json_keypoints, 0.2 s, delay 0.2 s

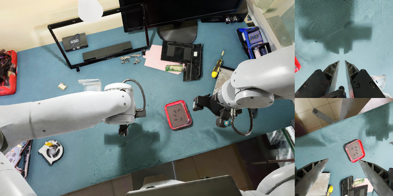R 243 -189 110, 0 21 -98, 31 93 20, 78. L 289 80 39, 9 -1 -100, 11 99 0, 14. Camera 110 29 824, 29 -4 -96, -15 -99 0
{"right": {"points": [243.4, -214.4, 227.1, 228.2, -234.6, 99.9, 258.2, -143.3, 119.7]}, "left": {"points": [278.8, 80.8, 158.3, 291.2, 96.7, 38.8, 287.3, 63.0, 38.7]}}

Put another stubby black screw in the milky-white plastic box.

{"right": {"points": [243.4, -214.2, 227.1, 228.2, -234.8, 99.9, 258.3, -143.2, 119.6]}, "left": {"points": [251.8, 44.8, 153.9, 259.7, 61.0, 34.0, 251.2, 27.0, 33.9]}}
